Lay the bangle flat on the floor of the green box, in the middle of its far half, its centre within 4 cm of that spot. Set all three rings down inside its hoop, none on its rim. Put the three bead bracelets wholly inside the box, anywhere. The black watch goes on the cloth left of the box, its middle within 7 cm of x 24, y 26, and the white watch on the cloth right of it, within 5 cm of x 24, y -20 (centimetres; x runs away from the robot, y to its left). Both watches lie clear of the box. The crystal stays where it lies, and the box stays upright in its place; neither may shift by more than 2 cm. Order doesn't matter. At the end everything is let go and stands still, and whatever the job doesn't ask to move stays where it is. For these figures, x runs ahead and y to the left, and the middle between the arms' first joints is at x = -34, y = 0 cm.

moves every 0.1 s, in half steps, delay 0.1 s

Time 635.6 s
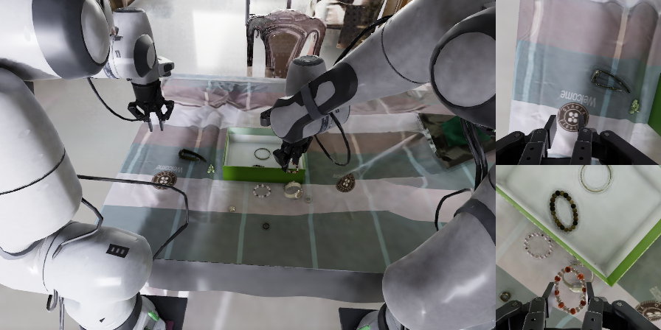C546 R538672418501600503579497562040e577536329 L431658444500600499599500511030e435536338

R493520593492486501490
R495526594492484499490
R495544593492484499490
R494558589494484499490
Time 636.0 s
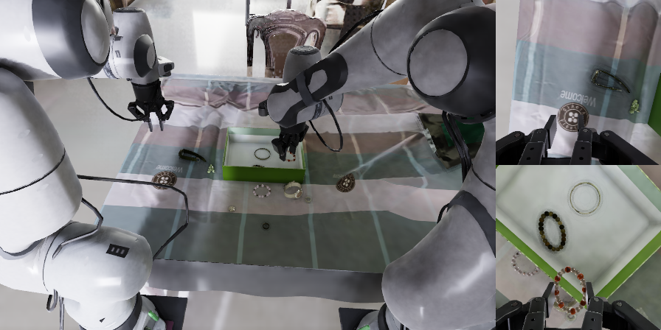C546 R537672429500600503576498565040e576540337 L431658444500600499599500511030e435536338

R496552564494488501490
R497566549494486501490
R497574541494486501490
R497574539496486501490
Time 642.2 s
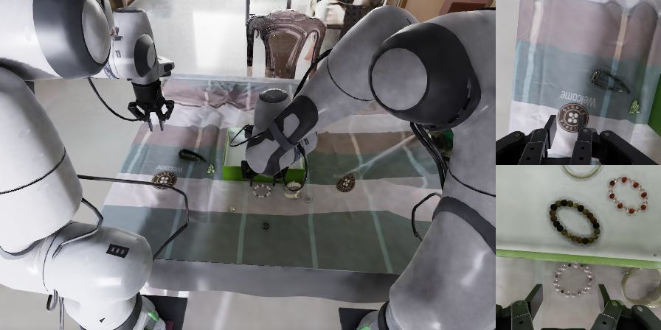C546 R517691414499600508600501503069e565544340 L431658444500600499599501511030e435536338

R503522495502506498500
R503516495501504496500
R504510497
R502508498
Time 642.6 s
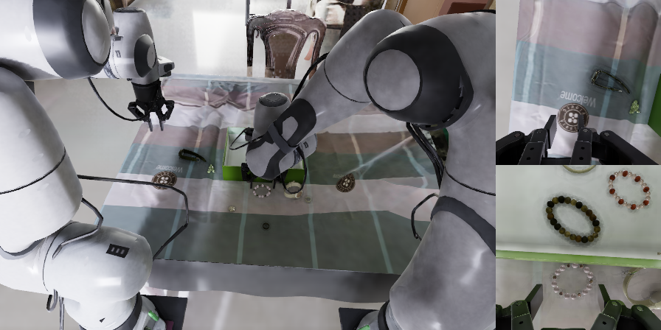C546 R517693414499600507600501501069e564545341 L431658444500600499599501511030e435536338

R502506498
R502506498
R502506498
R502506500
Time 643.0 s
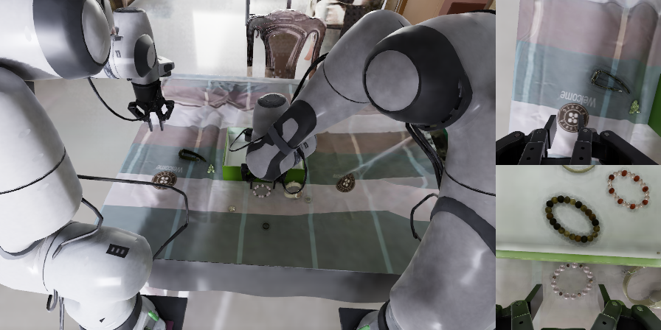C546 R517694414500600508600500500069e564545341 L431658444500600499599501511030e435536338

R502504500
hold
hold
hold
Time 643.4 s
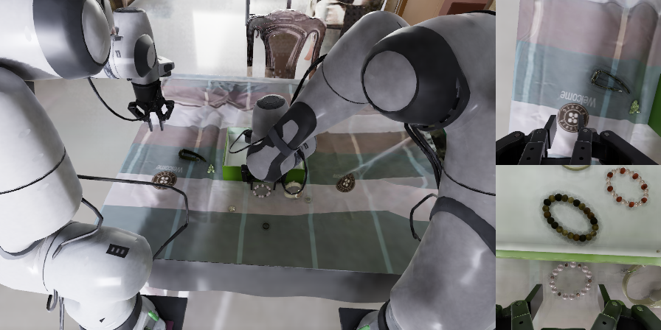C546 R518694413501600508600499500069e564546342 L431658444500600499599501511030e435536338

hold
R499508504502500502510
R497516507502500502510
R499522506500500502508
R499520504
R499520504
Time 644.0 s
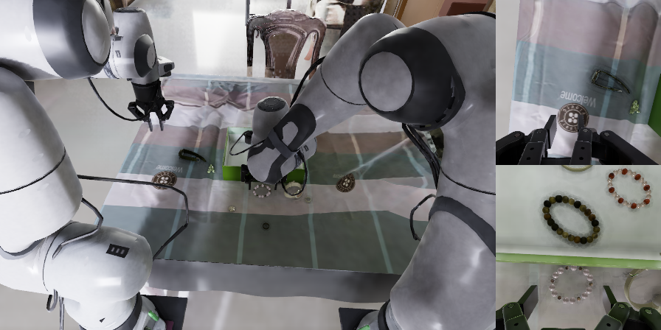C546 R518696414500600509600500500079e563546343 L431658444500600499599501511030e435536338

R499518504
R499514504
R499512504
R497510505
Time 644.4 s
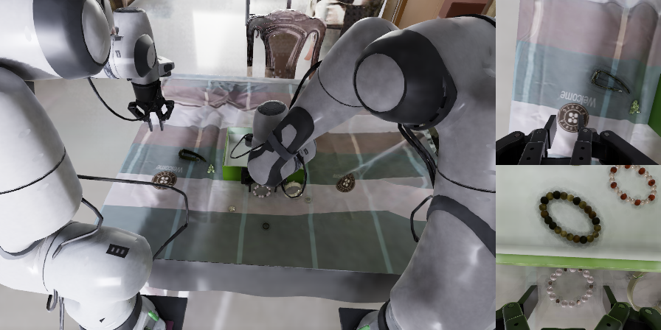C546 R518699414500600509600500500079e562548344 L431658444500600499599501511030e435536338

R497508507
R497508507
R499506504
R499506504
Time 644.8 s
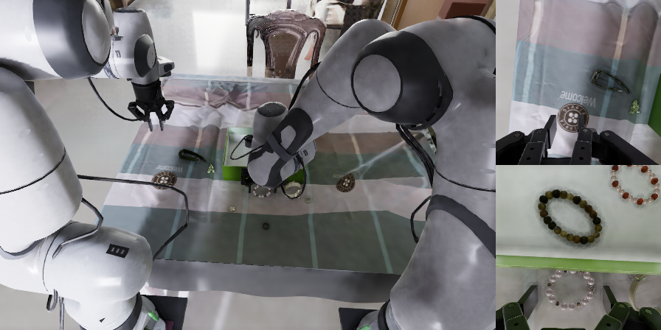C546 R518700414500600509600500500079e562548345 L431658444499600499599501511030e435536338

R499504504
R499502504
R499500504
R497500505
hold
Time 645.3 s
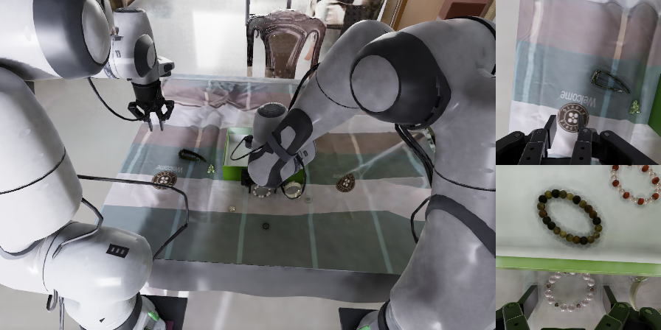C546 R518700414499600509600501500079e562549345 L431658444499600499599501511030e435536338

hold
hold
hold
hold
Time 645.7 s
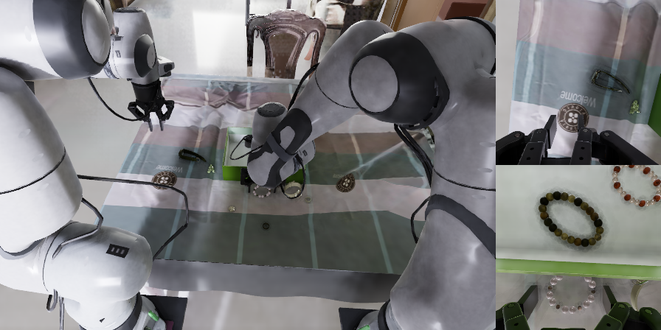C546 R517700415499600509600501500079e562549345 L431658444499600499599501511030e435536338

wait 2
R502500498500500500460
R502500498500500500460
R502498498500500500460
R502498498500500500460
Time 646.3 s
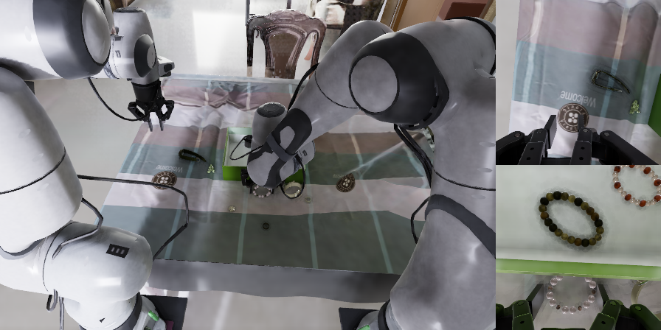C546 R517700415499600509600501500067e562549346 L431658444499600499599501511030e435536338

R502478498500498500460
R501458496500494498460
R501430496500478498460
R502404491500462498490
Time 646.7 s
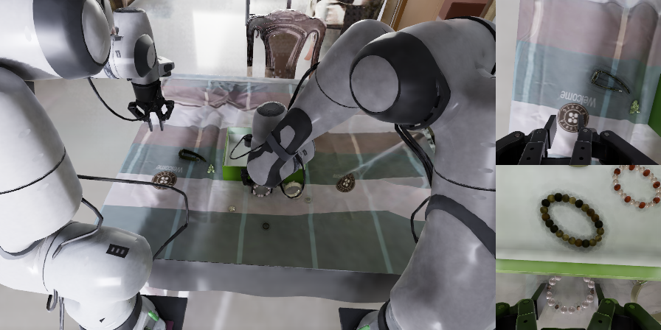C546 R517699415499600509600501501059e562548344 L431658444499600499599501511030e435536338

R504388489500450500490
R507382484498446500490
R511384484496444501490
R511388484496444501490
